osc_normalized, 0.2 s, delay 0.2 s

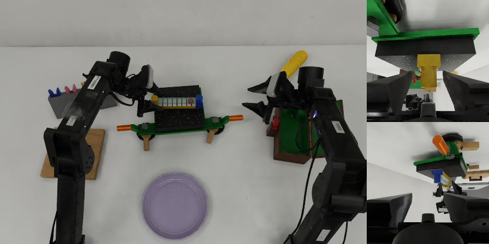R 457 -203 151, 35 83 -44, -92 39 0, 53. L 480 74 94, 2 -77 -64, 100 2 1, 53. Camera -18 -20 885, 47 2 -88, 1 -100 -2

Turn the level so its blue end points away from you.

[0.000, 0.000, 0.000, 0.000, 0.000, 0.000, -0.23, -0.004, 0.057, 0.056, -0.002, 0.004, 0.001, -0.23]
